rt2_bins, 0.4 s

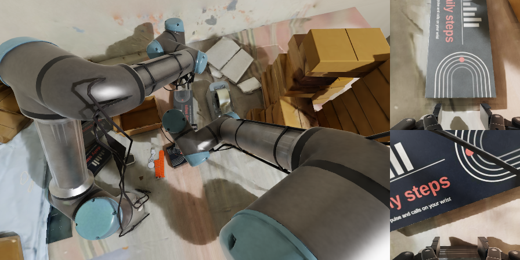R 381 103 9, 29 3 -96, -11 99 0, 56. L 624 128 20, -22 -3 -98, -11 99 0, 56. Camera 81 2 761, 37 5 -93, 7 -100 -3

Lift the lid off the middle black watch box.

0 129 128 125 128 128 128 91 127 128 125 128 128 128 90
